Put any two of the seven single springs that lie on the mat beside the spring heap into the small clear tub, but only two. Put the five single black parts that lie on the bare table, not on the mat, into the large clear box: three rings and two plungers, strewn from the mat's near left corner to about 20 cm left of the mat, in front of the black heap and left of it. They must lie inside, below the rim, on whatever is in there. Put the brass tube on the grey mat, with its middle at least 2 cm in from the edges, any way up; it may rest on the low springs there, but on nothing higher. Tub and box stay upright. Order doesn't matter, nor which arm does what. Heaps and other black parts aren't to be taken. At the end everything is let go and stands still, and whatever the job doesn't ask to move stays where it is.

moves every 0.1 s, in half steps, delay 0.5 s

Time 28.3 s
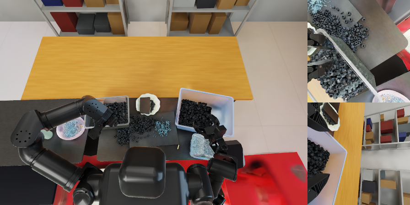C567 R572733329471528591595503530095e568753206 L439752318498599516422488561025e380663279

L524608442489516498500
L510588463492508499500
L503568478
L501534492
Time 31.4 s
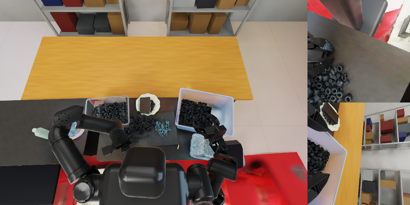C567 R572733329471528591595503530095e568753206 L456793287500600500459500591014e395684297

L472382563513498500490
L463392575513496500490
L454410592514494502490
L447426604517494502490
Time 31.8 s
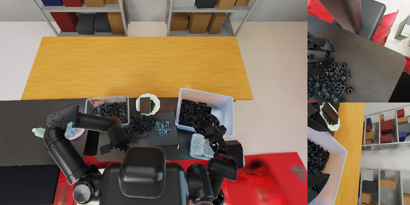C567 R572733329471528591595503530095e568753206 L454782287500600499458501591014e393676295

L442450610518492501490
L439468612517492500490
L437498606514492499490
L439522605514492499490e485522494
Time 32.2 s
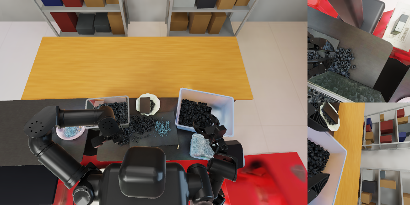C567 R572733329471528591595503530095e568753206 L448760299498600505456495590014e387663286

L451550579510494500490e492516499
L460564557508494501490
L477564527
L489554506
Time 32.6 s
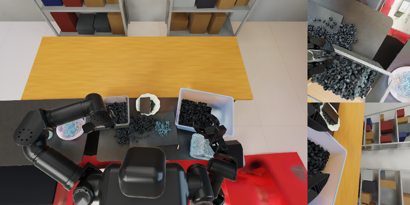C567 R572733329471528591595503530095e568753206 L435751322497598518453483586014e382663282

L497528500
L499510498
hold
hold
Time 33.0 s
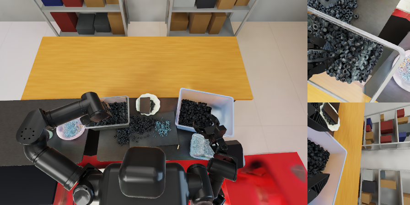C567 R572733329471528591595503530095e568753206 L426761339496596526449476583014e380668281

hold
hold
L500498500500500500514
L500496500501500502514
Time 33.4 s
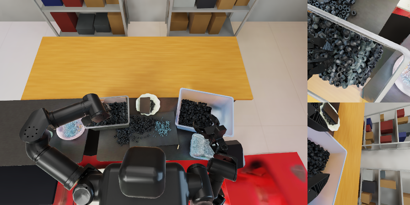C567 R572733329471528591595503530095e568753206 L425766339495597525449476582014e380671282

L500470497501500502512
L501446494500500500505
L506414481
L507396462498498501500e503426468
L513406433501494504500e507418462
L514426408500492507500
L517482392498492507500
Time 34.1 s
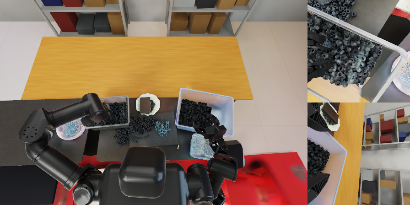C567 R572733329471528591595503530095e568753206 L425763338495597525449476582026e380669282

L517520392500492507500
L511568397495494506500
L509594418495494506500
L506618441494496505500
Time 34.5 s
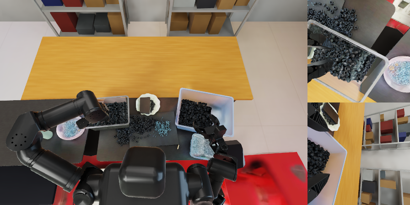C567 R572733329471528591595503530095e568753206 L428743323493597522445477581027e380657276

L503628460492498503500
L497620480494498502500
L495608494
L495582504
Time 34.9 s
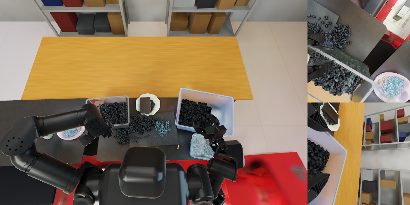C567 R572733329471528591595503530095e568753206 L432751307488597523442475577027e380654273

L497562502
L498532501
L498510497
hold
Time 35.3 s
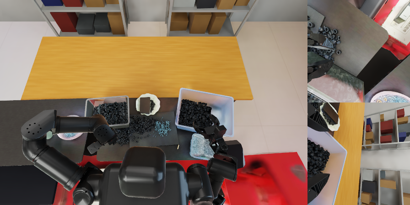C567 R572733329471528591595503530095e568753206 L432775303486597521441475577027e383664282

hold
L496504505
L493510510
L492516506
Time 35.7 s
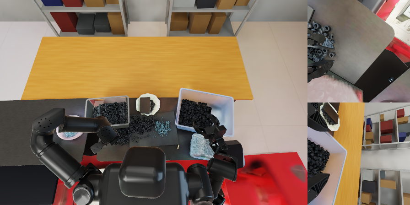C567 R572733329471528591595503530095e568753206 L432786303486597520441476577027e384671287

L494522499
L499524496
L501522494
L499518498
L498516501
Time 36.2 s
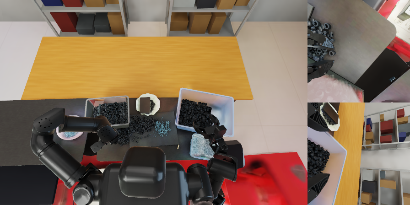C567 R572733329471528591595503530095e568753206 L431787305486597520441476577027e384672287

L498510501
L499506498
L499504498500498500481
L499502498500498500481
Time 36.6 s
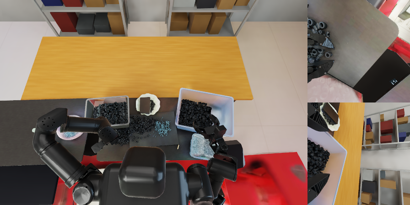C567 R572733329471528591595503530095e568753206 L431791305486597520441476577027e385674288

L499500498498500501487
L499500498498500501492
L499500498500500500492
L499500498500500500492
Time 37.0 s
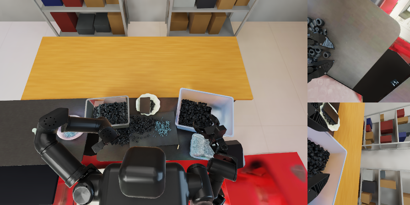C567 R572733329471528591595503530095e568753206 L431793305486597520441476577024e385675289

hold
hold
hold
hold
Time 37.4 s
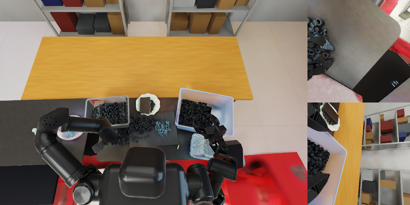C567 R572733329471528591595503530095e568753206 L431793305485597519441476577017e386675289

L500488500
L498476501
L502448496
L505426486
L505396494
L502374499
L494370529508502494490
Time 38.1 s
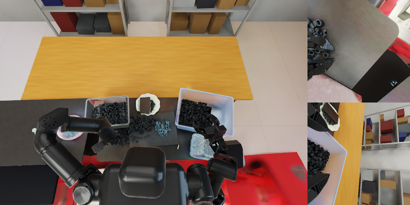C567 R572733329471528591595503530095e568753206 L430792304485597519441476577017e385674288

L488374551510502493490
L479402585510500493490
L472430613510500493490
L465476621508498491490
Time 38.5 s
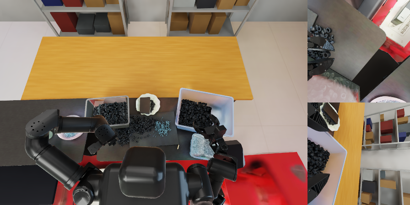C567 R572733329471528591595503530095e568753206 L430775300485597517441477577017e382666282

L466512622507498490490
L474548592502498493490
L481564569502498496490
L493564535
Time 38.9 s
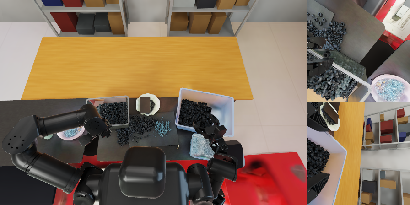C567 R572733329471528591595503530095e568753206 L427754312489597521441477578017e378657273

L498552514
L501528504
L501510502
hold
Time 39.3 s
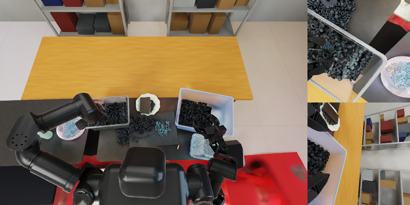C567 R572733329471528591595503530095e568753206 L420757335494596526440476576017e377663276

hold
L502498503
L502498503
hold
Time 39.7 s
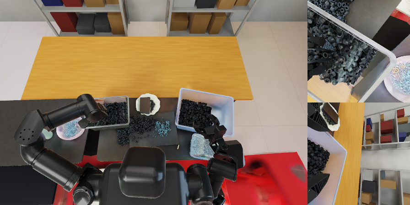C567 R572733329471528591595503530095e568753206 L419766338494597525439477576017e378667279

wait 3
R492504493496496485460 L500498500499500498514
R484510489496492471460 L500496500499500498514
R472518479491482452460 L497470500500500500512
R463526470486476441460e617414453 L496444495500500500505
R459528465485470436460e635386464 L492416483
R461532461485466436470 L487402470
R466534461484462438483 L485418466
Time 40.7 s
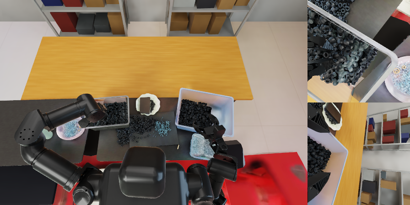C567 R571733329472531591595497531084e573750204 L420766338495597525439477576022e378667278

R472538459480460435494 L485440466
R472536459480456440500 L491472477e493474468
R465540456479448438500e518220646 L498490494e502472483
R451546451477436435500e481228676 L496498498
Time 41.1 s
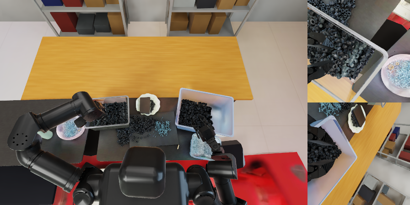C567 R565737323474550583579462548030e595730198 L418753335495597524439478576030e377663274

R437554445470422430500e443232712
R421564437466408428500e420264728
R408574429461396427500e403302742
R401584424457388432500e407362734 Le505482494
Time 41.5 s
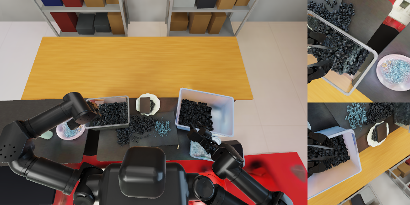C567 R562742317480567572549444567019e618682206 L416743330496597525439477576030e374658268

R404590417454388437500e469468680 Le507478492
R424584422456400451500e563618598 L496498501
R458568439468424464500e616762519
R471570444471426467500e596802486
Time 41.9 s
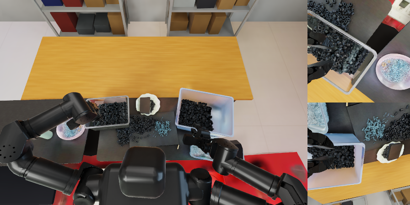C567 R563746312487579560513441580019e615652223 L416743330495597525439477576030e375657267

R479584441468420467500e556828481
R492606446469420468500e514808485 Le507482492
R501622454471426471500e476756501 Le508480494
R500606473481452482500e468652511
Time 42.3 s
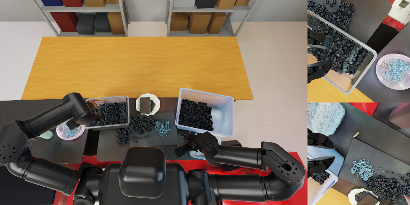C567 R550759300488595530445469578019e613651247 L416743330495597525439477576030e375654266

R493574490492482496500
R500534497497494500500
R499510498
hold
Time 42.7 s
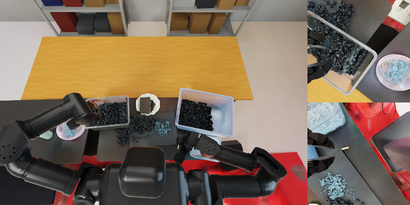C567 R545773289496600507412493547019e623693245 L416743330495597525439478576030e376653266

hold
hold
hold
R500512497
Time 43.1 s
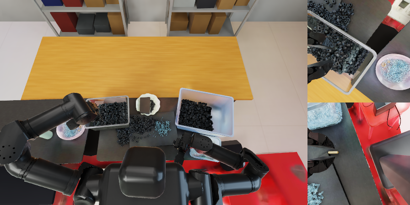C567 R545786287500600500406500533019e620711246 L416743330495597525439477576030e376652266

R500524493
R500530493
R499530496e500496513
R499524498e502488519
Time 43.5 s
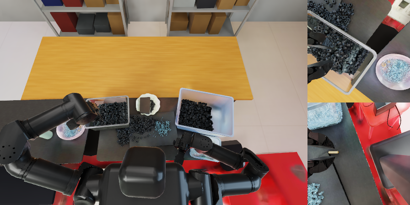C567 R545786287500600500406500533019e619711246 L416743330495597525439477576030e376652266

R504516502
R502508503
R501504502
R501502502500500500481
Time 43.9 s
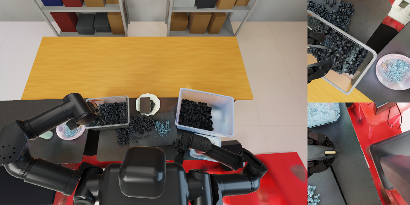C567 R544791286499600500406499533019e619713246 L416743330495597525439477576030e376652266

R500502500500500500481
R498500501500500500488
R498500501500500500493
R500500500500500500493
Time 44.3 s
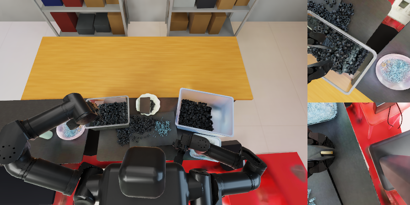C567 R545794286500600500406500533019e619712248 L416743330495597525439477576030e376652266

R502500499500502500493
R500500500
hold
hold
